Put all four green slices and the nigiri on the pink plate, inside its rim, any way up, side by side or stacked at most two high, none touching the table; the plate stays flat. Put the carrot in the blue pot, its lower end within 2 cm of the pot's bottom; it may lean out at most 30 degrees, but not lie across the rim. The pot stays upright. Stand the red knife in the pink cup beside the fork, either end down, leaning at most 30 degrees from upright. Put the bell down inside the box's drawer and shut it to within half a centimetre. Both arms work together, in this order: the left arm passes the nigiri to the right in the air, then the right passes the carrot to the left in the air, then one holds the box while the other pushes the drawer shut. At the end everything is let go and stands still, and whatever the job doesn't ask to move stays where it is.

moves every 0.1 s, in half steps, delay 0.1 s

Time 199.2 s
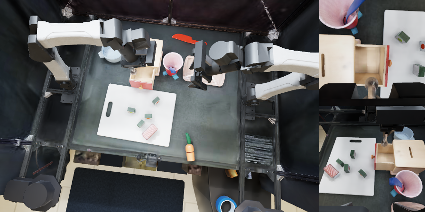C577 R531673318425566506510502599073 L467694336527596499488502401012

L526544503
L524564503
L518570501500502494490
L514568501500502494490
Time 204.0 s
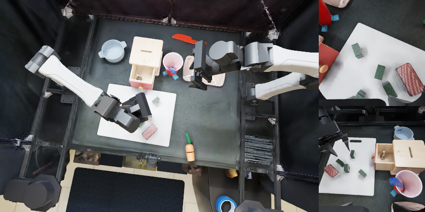C577 R531673318425566506510502599073 L475711283552580529538509408059

L518492437508456467500
L515498439508456469500
L511498447509460473500
L512496457509464473500
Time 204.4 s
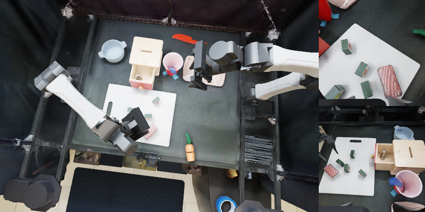C577 R531673318425566506510502599073 L478714271555574539552507415059

L508494469509468477500
L503488490507476482500
L506490494507482486500
L506494498505486488500
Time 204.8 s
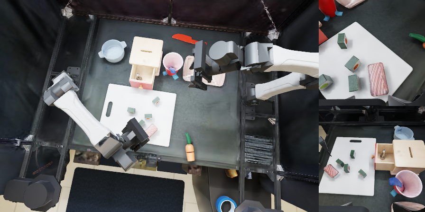C577 R531673318425566506510502599073 L479716264555569548562504422059

L509496489505488488500
L507500488505492490500
L505498488505494490500
L505496488503494490500
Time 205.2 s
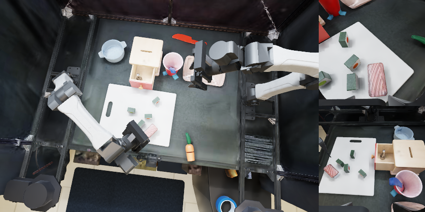C577 R531673318425566506510502599073 L480718263554567551566504425059

L507494488503494490500
L509494487503494490500
L508492492504496492500
L504490498504498492500
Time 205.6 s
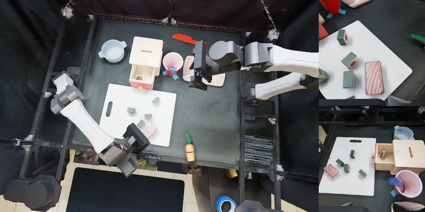C577 R531673318425566506510502599073 L481720261554565553568503427059

L504486500504498492500
L504484500502498492500
L504486500502500494500
L504486498502500494500
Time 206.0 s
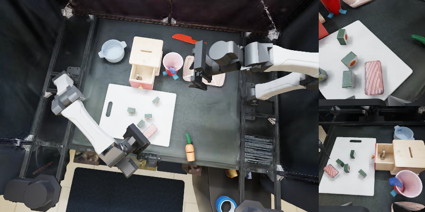C577 R531673318425566506510502599073 L481720261554565554569503427059

L502486498502500494500
L502488498
L502490498
L502494500
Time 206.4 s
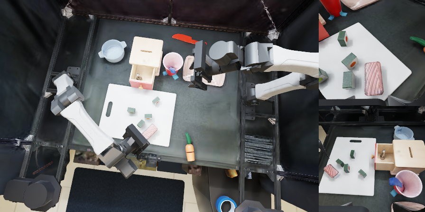C577 R531673318425566506510502599073 L481719261555563554569502427059

L502494500
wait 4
L508516504
L514532505
L518544507
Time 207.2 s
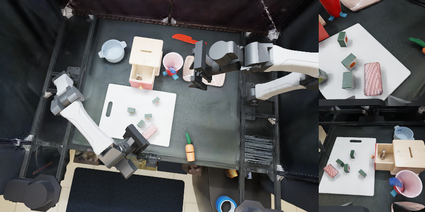C577 R531673318425566506510502599073 L481718260556563554569501427059

L517548509
L515546513
L515544513
L511544511504502504500
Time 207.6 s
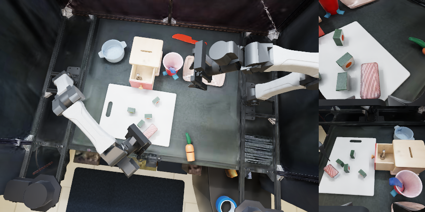C577 R531673318425566506510502599073 L483722261557563553569499428059

L509544512504502504500
L507544512504502506500
L505546514506500506500
L505546514506500506500
